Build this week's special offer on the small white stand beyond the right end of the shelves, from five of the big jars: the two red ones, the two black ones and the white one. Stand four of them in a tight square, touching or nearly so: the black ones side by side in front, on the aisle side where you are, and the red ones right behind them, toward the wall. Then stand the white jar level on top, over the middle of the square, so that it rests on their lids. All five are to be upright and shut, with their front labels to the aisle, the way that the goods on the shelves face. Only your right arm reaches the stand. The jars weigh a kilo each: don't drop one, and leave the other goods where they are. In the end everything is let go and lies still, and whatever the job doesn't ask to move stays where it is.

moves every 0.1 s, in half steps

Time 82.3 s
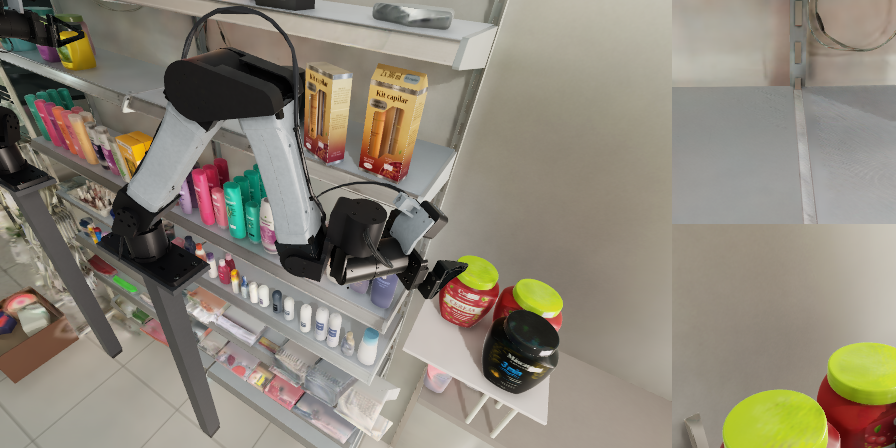C536 R553585361591506540540507409098 L333542493549518585587500450098

R431392528496504484500
R429396529496502484500
R428398530494502485500
R429408529495502487500
R427412533495500487500
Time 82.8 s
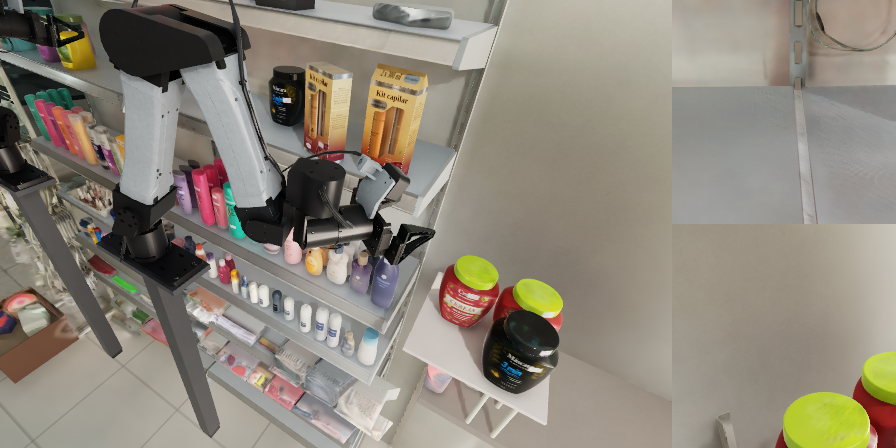C536 R538575367591506541541506409098 L333542493549518585587500450098

R426416535495500487500
R427420537495500487500
R426422540497498486500
R426428540497498486500
R426432540498496488500
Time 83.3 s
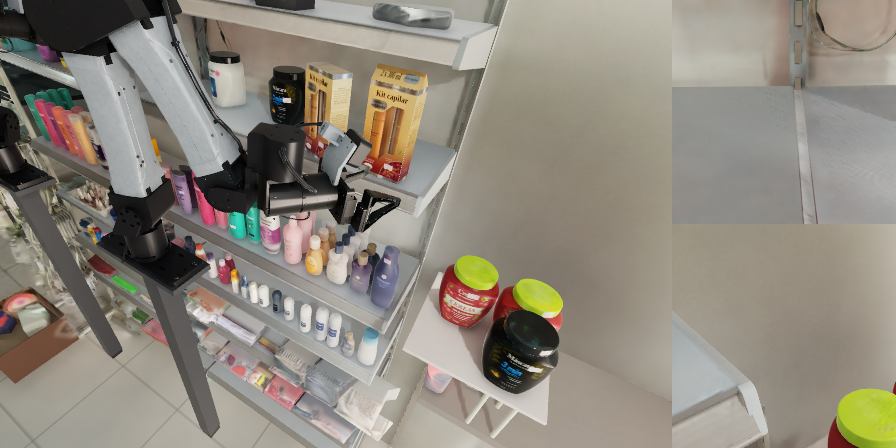C536 R524567376589507544544506410098 L333542493549518585587500450098

R425436543498496488500
R426438544497494486500
R427442546497494486500
R427446546498494488500
R427448546497492486500
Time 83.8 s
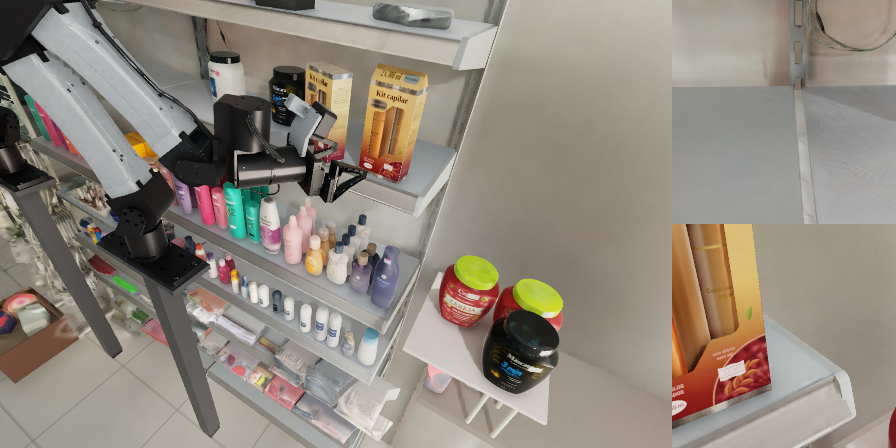C536 R509562387586508551551506414098 L333542493549518585587500450098

R429448545499492485500
R429454545500492487500
R429456545500494487500
R431456544500494487500
R432458542500496487500
